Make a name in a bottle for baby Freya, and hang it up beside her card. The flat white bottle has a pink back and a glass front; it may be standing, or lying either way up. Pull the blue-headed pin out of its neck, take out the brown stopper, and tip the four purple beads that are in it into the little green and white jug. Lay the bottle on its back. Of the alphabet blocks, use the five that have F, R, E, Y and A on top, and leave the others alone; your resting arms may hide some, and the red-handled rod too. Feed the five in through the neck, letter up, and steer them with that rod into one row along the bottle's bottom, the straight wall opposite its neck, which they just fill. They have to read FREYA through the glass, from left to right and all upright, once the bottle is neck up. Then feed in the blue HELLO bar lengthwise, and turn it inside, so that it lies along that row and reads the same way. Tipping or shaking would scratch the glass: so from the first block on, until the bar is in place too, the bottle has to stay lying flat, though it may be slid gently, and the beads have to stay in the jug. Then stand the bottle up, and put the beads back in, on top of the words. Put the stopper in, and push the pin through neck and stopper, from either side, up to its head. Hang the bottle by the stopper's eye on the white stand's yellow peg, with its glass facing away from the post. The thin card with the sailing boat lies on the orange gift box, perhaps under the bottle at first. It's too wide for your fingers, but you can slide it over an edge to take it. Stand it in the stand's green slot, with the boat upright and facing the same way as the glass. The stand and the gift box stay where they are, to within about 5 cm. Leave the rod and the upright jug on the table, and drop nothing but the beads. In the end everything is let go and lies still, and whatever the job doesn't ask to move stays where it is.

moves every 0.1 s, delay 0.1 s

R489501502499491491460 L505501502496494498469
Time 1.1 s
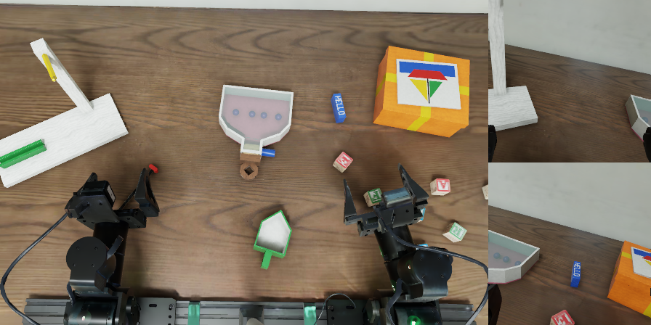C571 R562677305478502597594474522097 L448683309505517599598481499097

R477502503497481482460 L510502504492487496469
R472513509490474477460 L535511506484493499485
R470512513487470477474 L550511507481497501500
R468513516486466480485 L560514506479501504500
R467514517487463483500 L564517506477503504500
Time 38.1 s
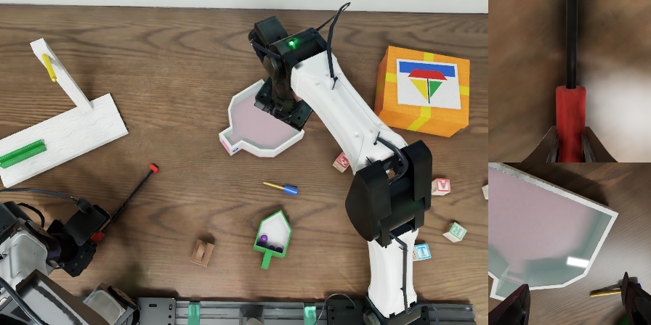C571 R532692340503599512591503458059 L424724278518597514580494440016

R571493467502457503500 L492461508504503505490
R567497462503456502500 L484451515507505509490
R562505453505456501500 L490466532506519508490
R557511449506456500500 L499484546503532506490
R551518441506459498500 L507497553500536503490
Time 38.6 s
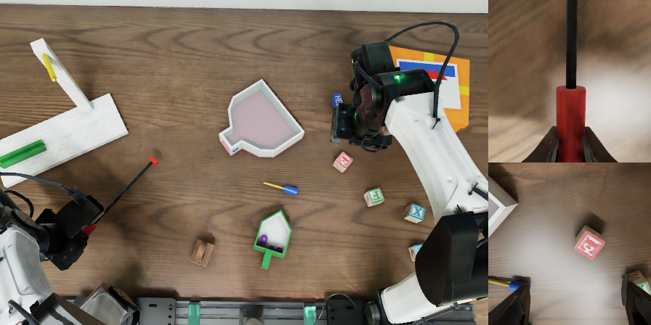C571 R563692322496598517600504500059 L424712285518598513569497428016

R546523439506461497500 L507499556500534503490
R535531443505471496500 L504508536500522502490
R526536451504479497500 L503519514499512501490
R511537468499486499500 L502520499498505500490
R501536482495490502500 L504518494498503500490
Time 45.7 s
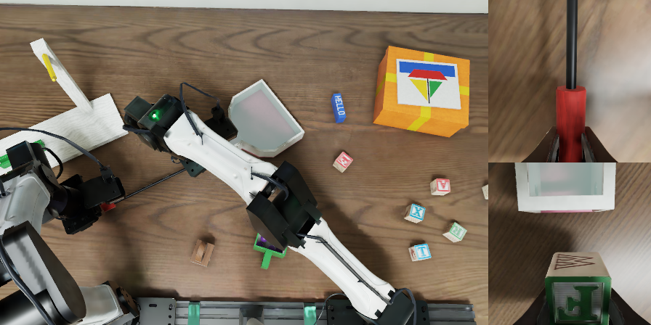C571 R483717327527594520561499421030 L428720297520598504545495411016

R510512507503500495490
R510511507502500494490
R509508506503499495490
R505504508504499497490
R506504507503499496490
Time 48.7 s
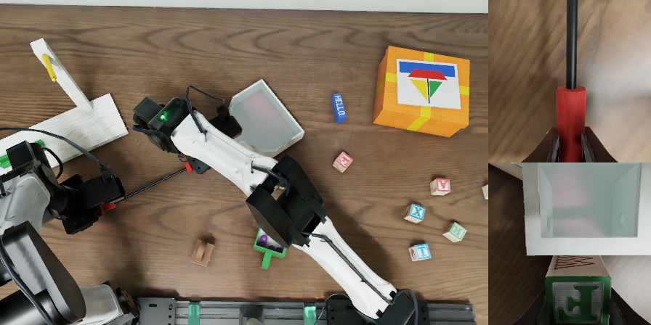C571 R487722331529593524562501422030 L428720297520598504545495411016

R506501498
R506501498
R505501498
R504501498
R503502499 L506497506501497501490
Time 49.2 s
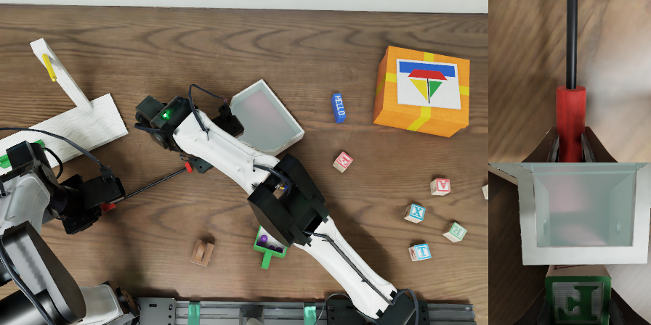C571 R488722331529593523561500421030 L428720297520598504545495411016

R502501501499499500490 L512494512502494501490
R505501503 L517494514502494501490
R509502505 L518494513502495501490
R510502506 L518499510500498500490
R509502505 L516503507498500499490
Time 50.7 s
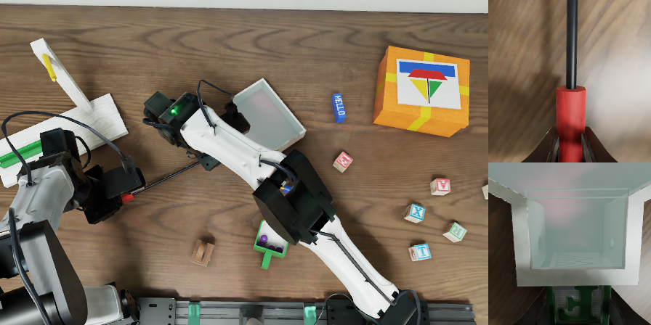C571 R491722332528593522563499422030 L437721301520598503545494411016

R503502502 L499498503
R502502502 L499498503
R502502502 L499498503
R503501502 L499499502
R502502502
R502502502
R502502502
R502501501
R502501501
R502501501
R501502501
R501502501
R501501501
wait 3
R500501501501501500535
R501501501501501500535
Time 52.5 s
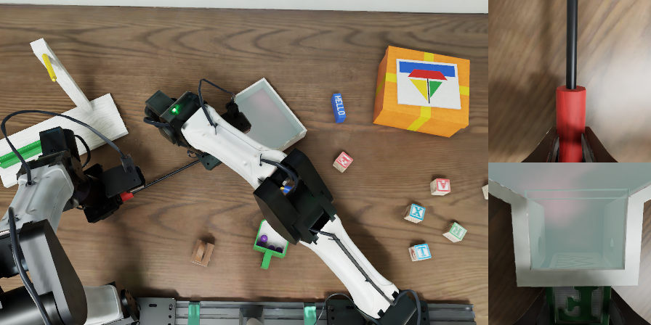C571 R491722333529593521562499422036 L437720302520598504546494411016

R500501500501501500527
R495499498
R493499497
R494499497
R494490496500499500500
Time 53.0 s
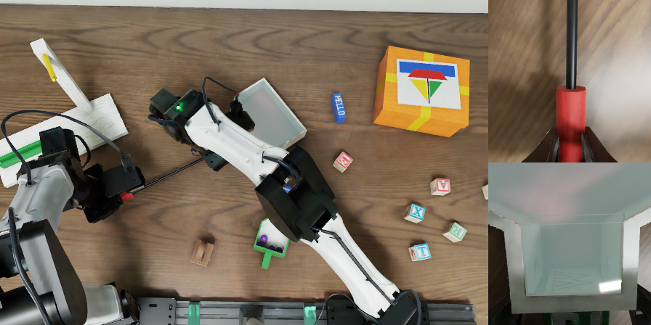C571 R493723334530593521561498421063 L437720302520598504546494411016

R496482497
R495469499500497500500 L504500503500499500490
R492458502501495502500 L507500507500497500490
R499453508499491503500 L511499508500496500490
R509452513497488504500 L511499508499495500490
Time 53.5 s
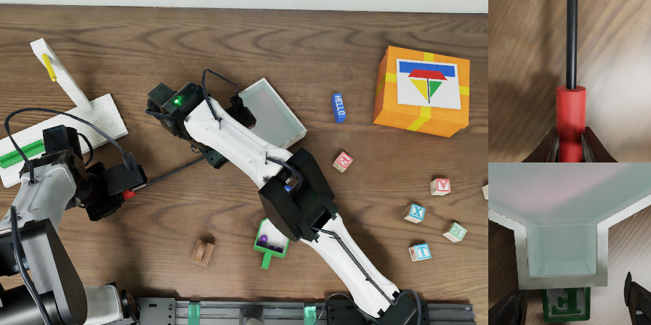C571 R494714333532593519562495422063 L439720304520598505546495411016

R529456521494486504500 L516501510499496500490
R548457529492486504500 L519503513499497500490
R560451534493485507500 L521501513
R563447532494483508500 L519498513499497501490
R562449525495481509500 L519497514499497501490
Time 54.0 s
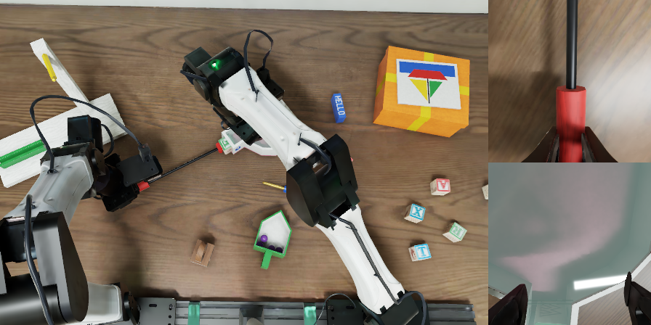C571 R515705344529595511571486431063 L447720309520598505546495411016

R562454519495480510500 L518499515499497501490
R565460511495479509500 L518501514499497501490
R567462509497478510500 L518502513499497501490
R569465502498477510500 L519501513499497501490
R569466497500477510500 L520501513499497501490
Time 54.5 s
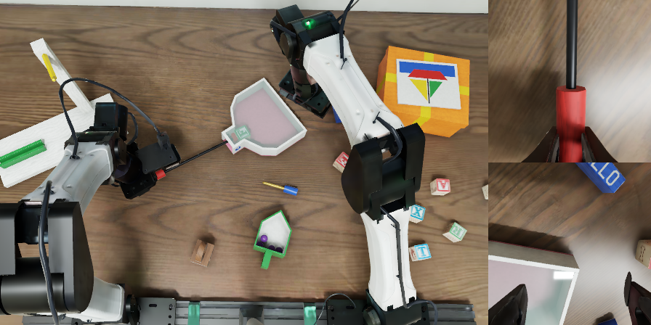C571 R547697349520598505582486445063 L455720315520598504546495411016

R568469490501476510500 L521501511500497501490
R566472485502475510500 L522501510500497501490
R564477478503475509500 L522500509499497501490
R563481474505474509500 L522500510499497501490
R560485467506474508500 L522500510499497501490
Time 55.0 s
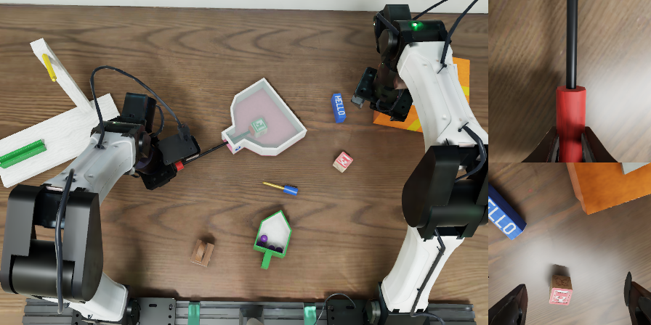C571 R580694341511599505592492462063 L465720320520598505546495411016

R557488464507473507500 L521501509499497501490
R551493458509472505500 L521501509
R548498456510472504500 L522501509
R541505450510475503500 L520501507500499501490
R537511449511478502500 L518501506500500501490
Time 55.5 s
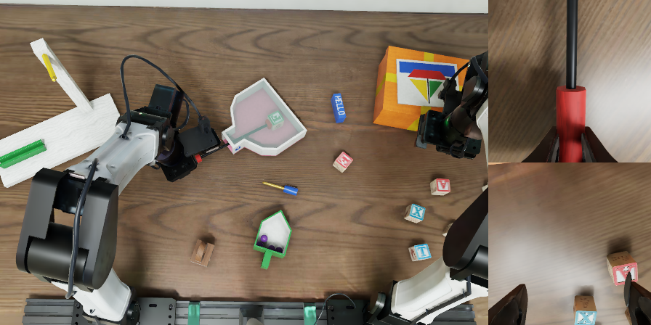C571 R607699320504599512598499482063 L476720324520598504546494411016

R526517455509483501500 L510501503
R518521464508488501500 L504500502
R505517483506490501500
R498511496505492502500
R496499507506494502500
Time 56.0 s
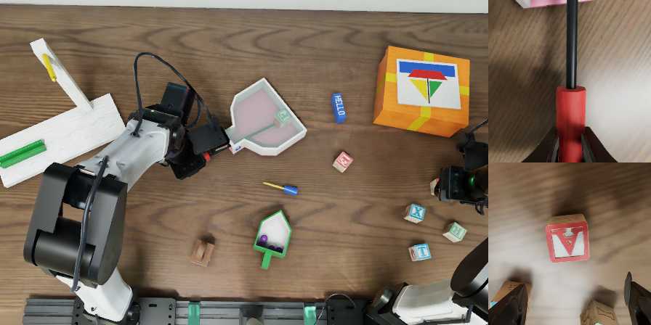C571 R615711304502599515600500492063 L478720324520598504545494411016

R496494509506496502500
R497493508505497502500
R497493507505497502500
R497493507505497502500
R497493507505498502500
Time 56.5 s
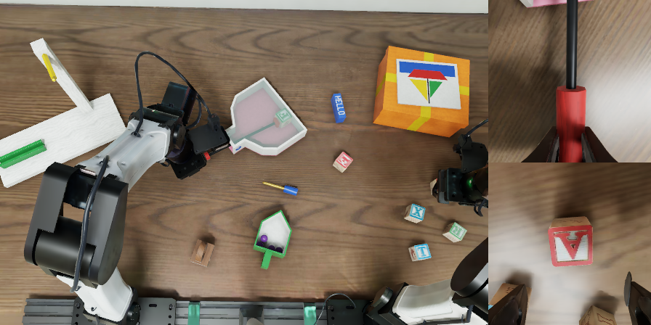C571 R615712304501599516600500494063 L478720325519598504546495411016

R498493506504498501500
R499494505503499500500
R501494504
R502494503
R502494503
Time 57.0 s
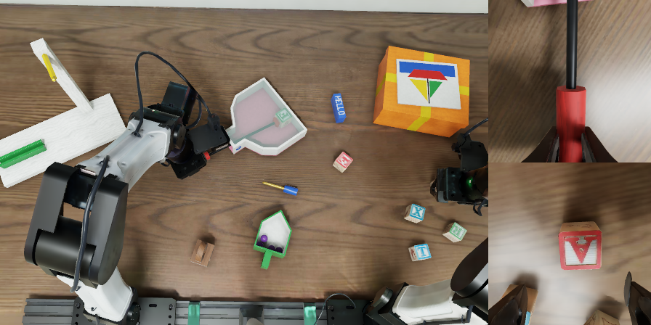C571 R614711305498598519600502496063 L478720325519598504546495411016

R502496502
R502497502
R502498502
R502498502
R502498501
R502498501
R502498501
hold
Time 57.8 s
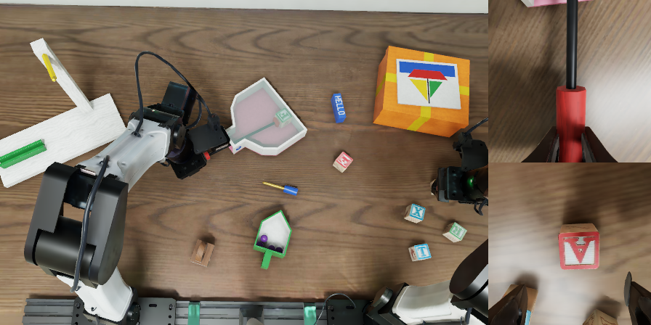C571 R614710306499598520600502496063 L478720325519598504546495411016

hold
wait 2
R501504501501500500500 L491499496500497500490
R501507503 L482498492499495499490
R500516504501499501500 L484499491500491500490
R498526502500498503500 L487499490500488501490
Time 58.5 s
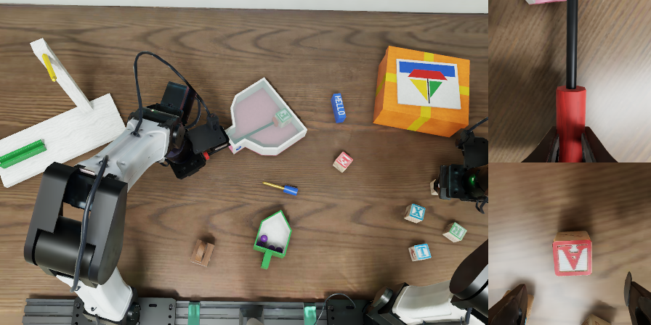C571 R616710308502597524600499496063 L476721324519598504548494413016

R495536497498498505500 L495497492501488500490
R490544491495498507500 L497495495503489500490
R487538489494498507500 L498497499502492500490
R488530490495498506500 L499498502502496501490
R489522490496498505500 L499498503502498501490
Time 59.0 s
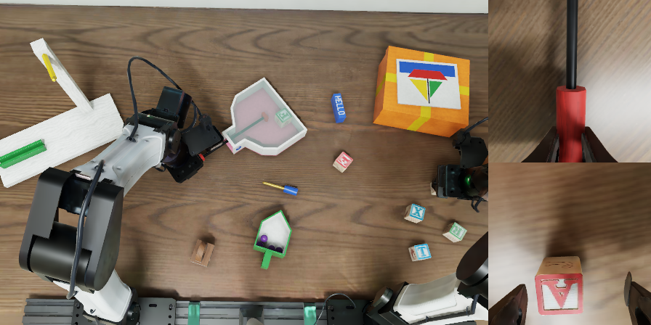C571 R618717310502597526600499497063 L475721323518598505558494419016

R488519490496499505500 L498498503
R488519489496499506500 L498497503
R488518490496499506500 L498498503
R489518490496499505500 L503498504501499500490
R489518490496499505500 L507499506500498501490
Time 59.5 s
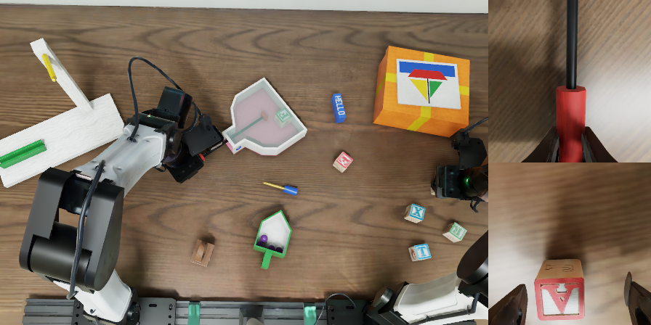C571 R618718310501597526600500498063 L475721323518598505558494419016

R491515491496499504460 L514498509500501500490
R494508496498500503460 L517500509499504499490
R497503499499500501460 L511502505499507499490
R498502499500500501471 L507502501499509498490
R498501499500500501471 L504501498499511498490
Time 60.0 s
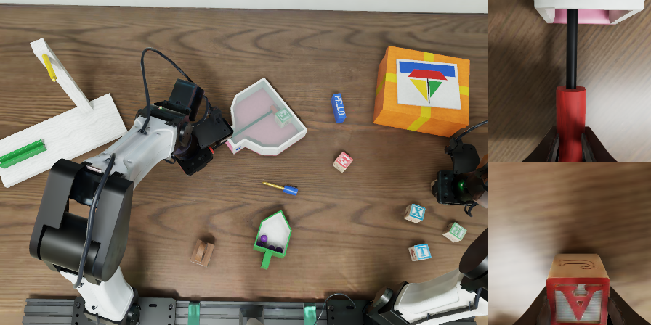C571 R616721308498597523600503498030 L480720327518598506555495417016

R498501499500500501471 L503501498499512499490
R498501499 L503501499499512499490
R499501499 L502502500499512499490
R499501499 L502502501500512499490
R499501499 L502502502500512499490
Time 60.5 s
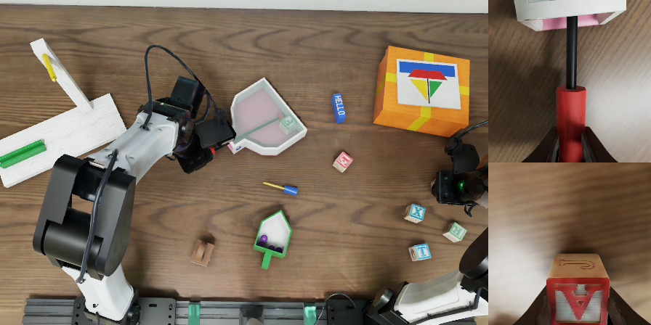C571 R616721308498597523600503498030 L481720328518598504545496411016

R499501499 L503501503500510499490
R499501499 L504501505500508498490
L503501503500506498490
R499501499 L502501500499504498490
L502501498499503498490
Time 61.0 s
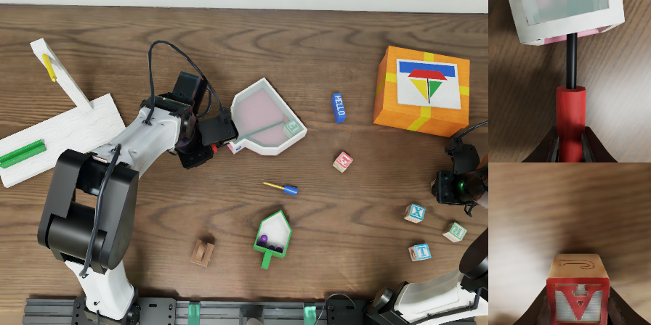C571 R616721308497597523600503498030 L482720330518598504537497407016

L502501498499502498490
L501502498498502498490
L501502497498502498490
L497500498500497500490
L492498497502492502490
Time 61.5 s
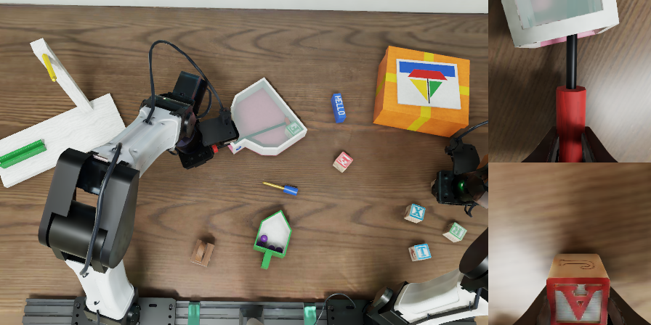C571 R616721308497597523600503498030 L482720330519598503536496407016

L492498495501492501490
L493498493501493500490
L489496490502495500490
L484494487502497499490
L480493485501497499490
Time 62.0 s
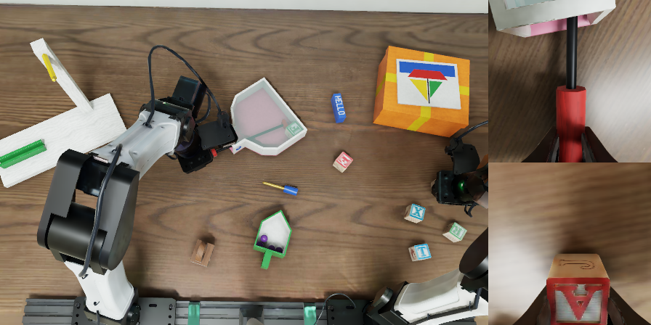C571 R616721308497597523600503498030 L480722326518598502540495409016

L478494485
L476495485
L473495485
L472495486502498500490
L472495487502498500490
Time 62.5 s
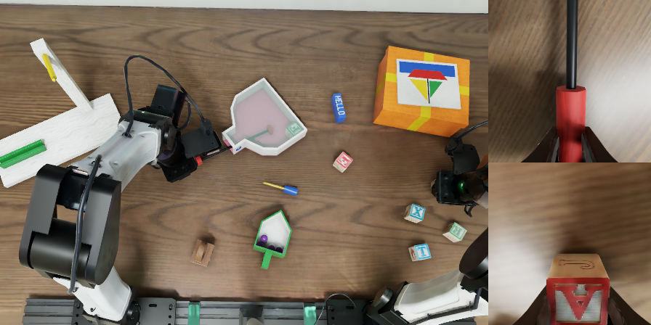C571 R616721308497597523600503498030 L471721322519598502543494410016

L473496490502497500490
L474497493502497499490
L482497495502498499490
L490497495
L496496495
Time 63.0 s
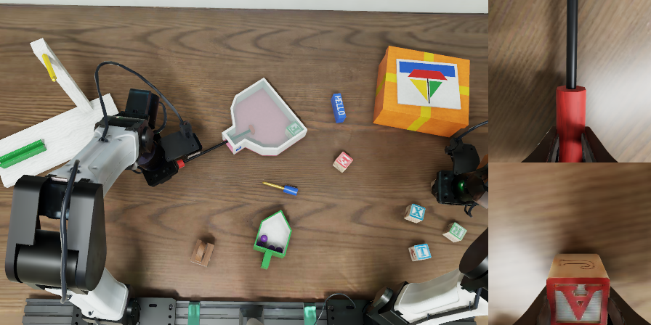C571 R616721308497597523600503498030 L464721320519598503545494411016

L497496495
L497496496
L496496496
L497497498
L498499499
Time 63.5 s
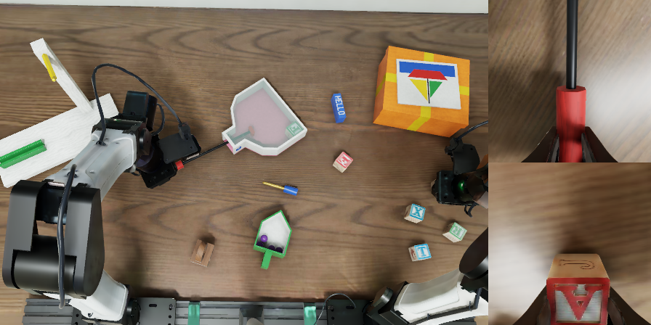C571 R616721308497597523600503498030 L463720319519598504546495411016

hold
hold
hold
hold
R502486500499502498490 L492500492499501500490
R504471501499504496490 L484500483498503500490
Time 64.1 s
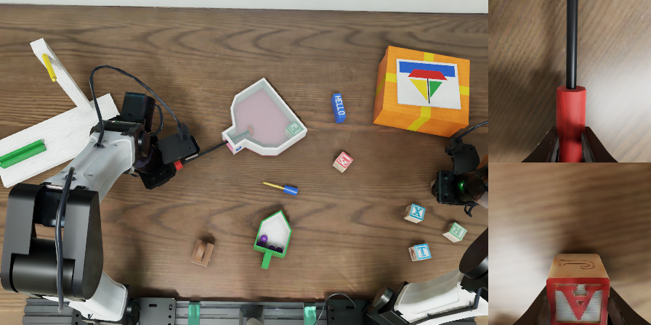C571 R615721308497597523600503498030 L462720319519598504546495411016

R500454500500510495490 L478500480498503501490
R501440504504516492490 L478500480499504501490
R486439503508522488490 L478500479499504500490
R468446496508527487490 L477501478499504500490
R450458490508529489490 L475501478498500500490
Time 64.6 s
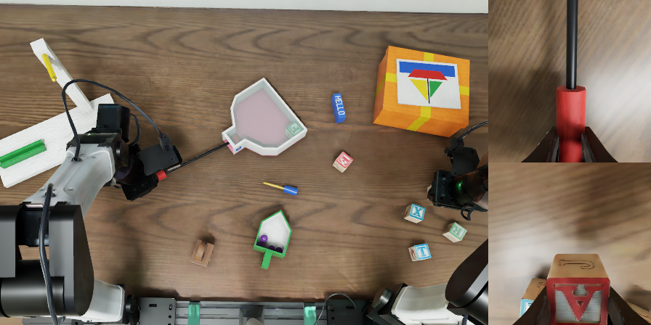C571 R603709302499598519599504484030 L452720312519598505546496411016

R444468490508532490490 L473502477497497501490
R443471500511532490490 L478502469497493502490
R441473505513533491490 L483502461497490503490
R437475514514531493490 L488501456497488502490
R433477521514531494490 L488502456497487502490
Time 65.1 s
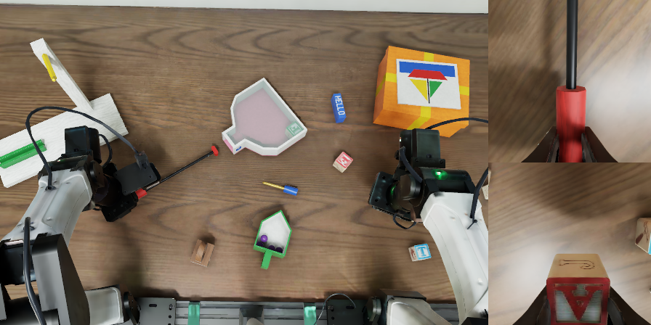C571 R571704298508598521594499465030 L443720300518598507555496416016

R430479526515529495490 L490502458497489501490
R427478532517528497490 L493502460498491501490
R426480532517527498490 L490502473499493500490
R423483534517526499490 L487502483500495499490
R421487535516525500490 L491502491
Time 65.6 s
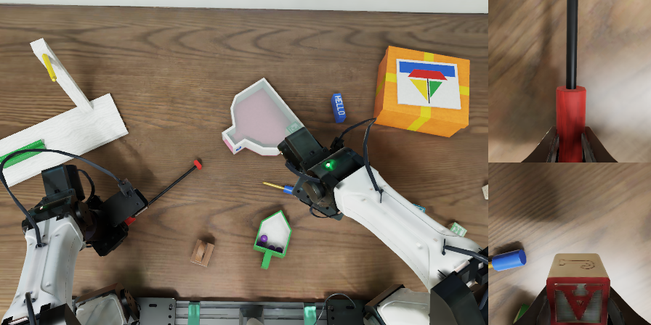C571 R538706302520596519585493448030 L438719287516598511567498426016

R420490536516523500490 L499502494
R420492538515521501490 L503502496498502498490
R420494539514519502490 L503502496497501498490
R426495540514517502490 L503502495497500499490
R431496539514515502490 L503502495497500499490
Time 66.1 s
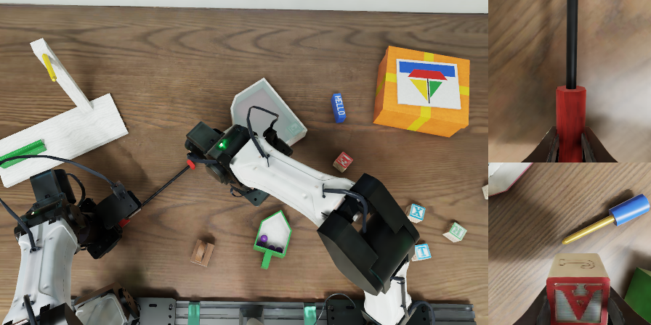C571 R507712311528595516573490432030 L437719287516598512566498425016

R439496538514512502490 L503502496
R443496538514510503490 L502502497
R455495540513508504490 L502502498
R465495542513507505490 L501502498
R479493538513504505490 L501502499
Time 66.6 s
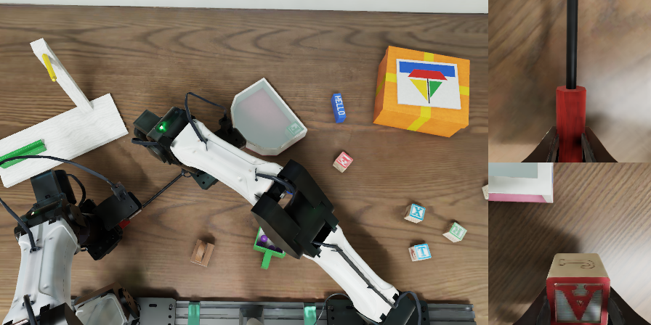C571 R487719321531594515565491424030 L438720286517598511566497425016

R487491535513502505490
R500490530511502503490
R508492527509502501490
R510493522508502499490
R511495520507502498490
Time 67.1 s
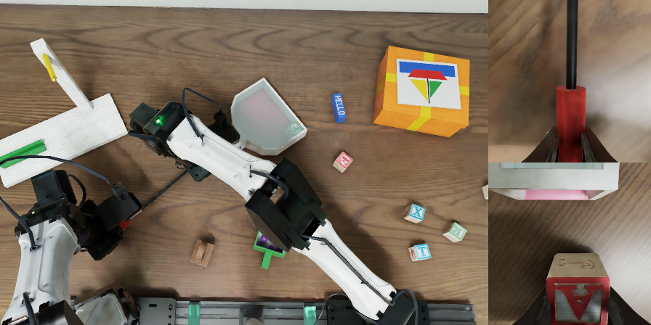C571 R485721325528594517564495423030 L438720286517598510567496426016

R510495519507502498490
R510495519507502498490
R510495519507502498490
R510495519507502498490
R510495519507502498490
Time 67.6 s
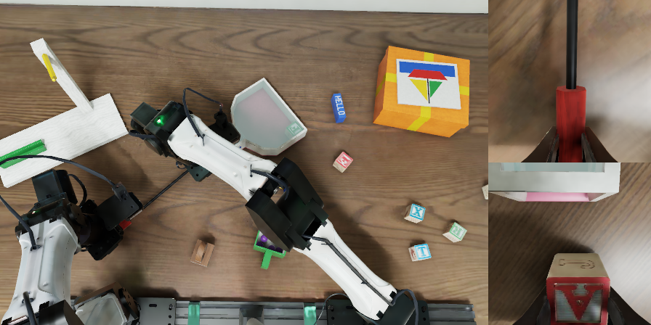C571 R486721325528594517564495423030 L438720286517598510567496426016

R510495519507502498490
R510495519507502498490
R510495519507502497490
R510495519507502497490
R510495519507502498490
R509495519507502498490
R510495519507502497490
R510495519507502497490
R500500500500500500490
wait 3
R501498502
R501497502
R501495504
R502493505502500499490
R504493510504501499490
R506493515506501499490
R507494517506502498490
R508494519507502498490
R508494520508502498490
R509494521508502498490
R510494520508502497490
R510493520508502497490
R510493519508502497490
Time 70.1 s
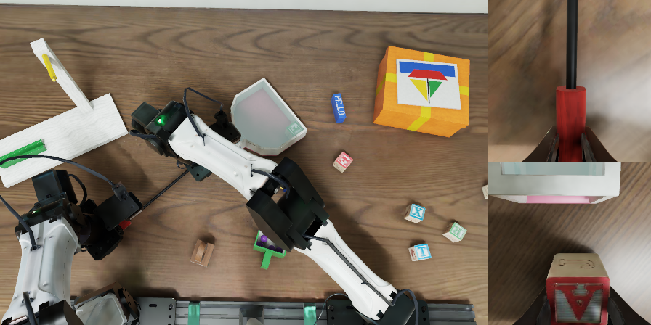C571 R486721325528594518564495423030 L438720286517598510567496426016

R509494519507502497490
R509494519507502497490
R508494519507502498490
R505494516507501499490
R500494509505500499490
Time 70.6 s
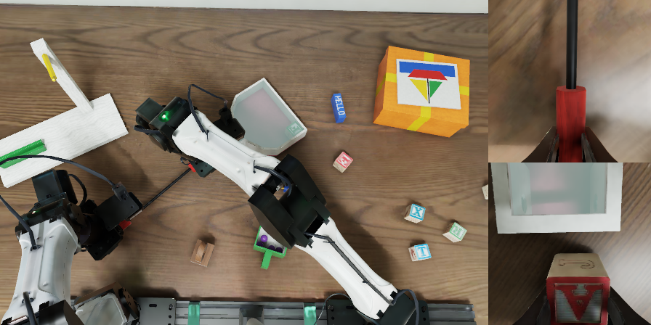C571 R489721329530593520562497422030 L438720286517598510567496426016

R497494504504499499490
R496494502503499500490
R494494502503499501490
R494494501
R495494501
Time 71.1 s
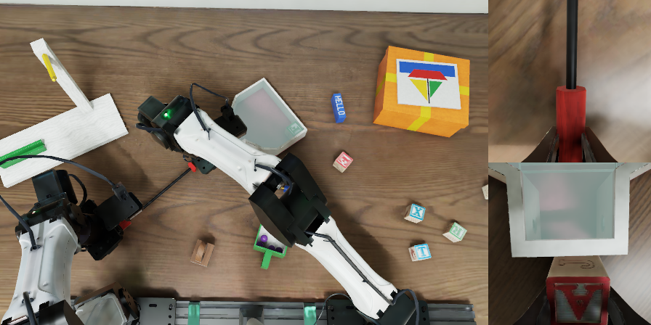C571 R490721331532592522562497422030 L438720286517598510567496426016

R496495501
R497496500
R498498499
R498498499
R499498498
R498498499
R499498499
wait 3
R502501501501501502490
R503504503502501504490
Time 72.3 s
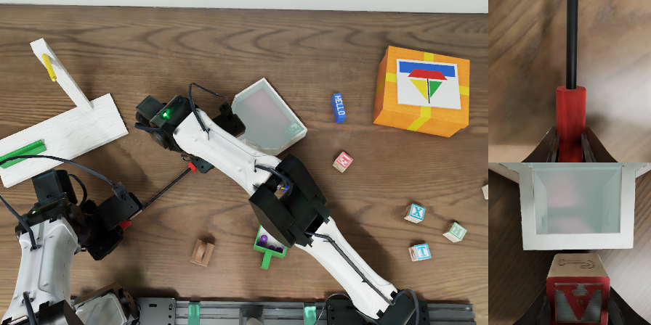C571 R488721331530592524562500422030 L438720286517598510567496426016

R505502501
R506499499
R505500498
R504500498
R504500498
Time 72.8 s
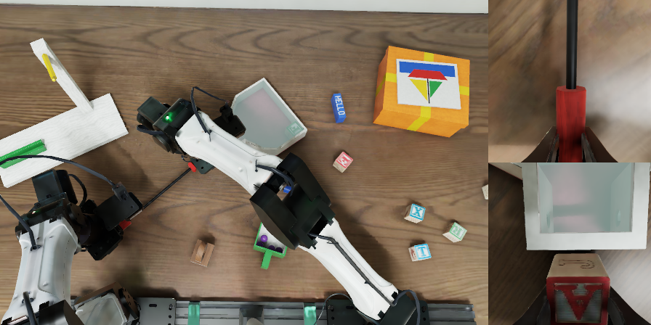C571 R488721332528592526562503422030 L438720286517598510567496426016

R504499498
R504500498
R503500498
R503500501499499500490 L507501506499497500490
R504499503 L514502511499494499490
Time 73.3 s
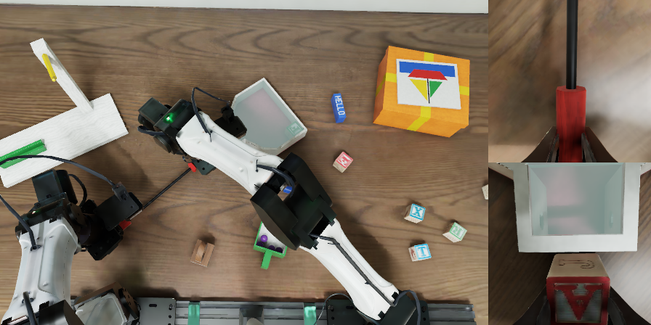C571 R489721331529592526562502422030 L439720286517598509566495425016

R507500505 L518501515499495499490
R510500508 L518499516500496500490
R511500508 L515497516501498501490
R510500507 L511494517503499501490
R506500505 L504493516504498501490
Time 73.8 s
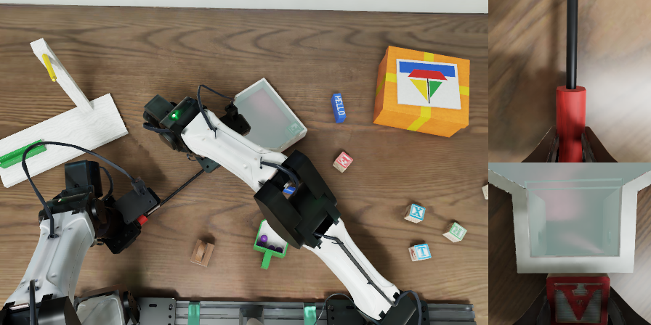C571 R491721332528593525563502422030 L447722288519598505565492424016

R503500504 L499493515504497501490
R502500503 L497493513504497501490
R502500503 L497493513504498502490
R502499503 L497493513504499502490
R502500503 L497493513504499502490
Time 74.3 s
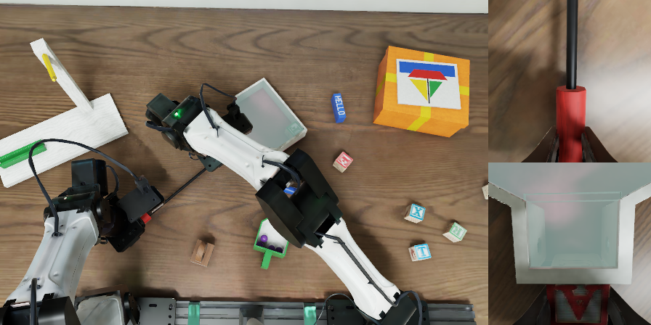C571 R492721333528593525563502422030 L448721289518598506566493425016

R502500503 L497494510503499501490
R502500503 L498497505
R502499503 L499499502
R502499502
R502500502
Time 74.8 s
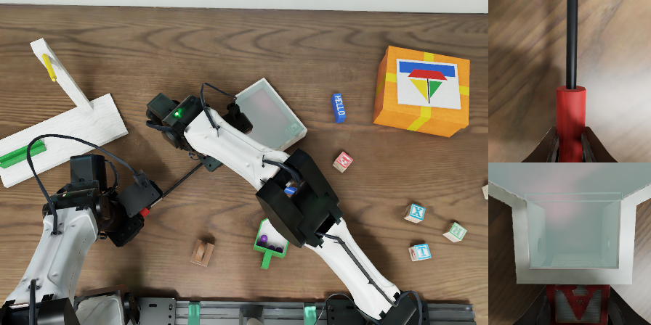C571 R492721333528593525563502423030 L447720292517598509567495426016

R501500502
hold
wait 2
R500500501501501500535
R500500501501501500535
R500500500500500500527
